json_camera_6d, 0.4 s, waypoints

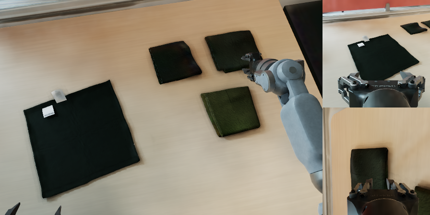R 287 -153 1142, -13 -24 96, 17 95 26, 35. L -299 238 813, 6 -46 88, 100 6 -4, 102. Camera 1003, 0 -43 -90
{"right": {"position": [0.287, -0.153, 1.142], "rotation": [0.978, -0.193, 0.082, 0.166, 0.951, 0.260], "gripper": 0.035}, "left": {"position": [-0.299, 0.238, 0.813], "rotation": [0.037, -0.885, -0.464, 0.997, 0.062, -0.039], "gripper": 0.102}}

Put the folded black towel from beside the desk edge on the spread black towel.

{"right": {"position": [0.285, -0.145, 1.161], "rotation": [0.977, -0.197, 0.084, 0.169, 0.951, 0.260], "gripper": 0.022}, "left": {"position": [-0.299, 0.238, 0.813], "rotation": [0.037, -0.885, -0.464, 0.997, 0.062, -0.039], "gripper": 0.102}}
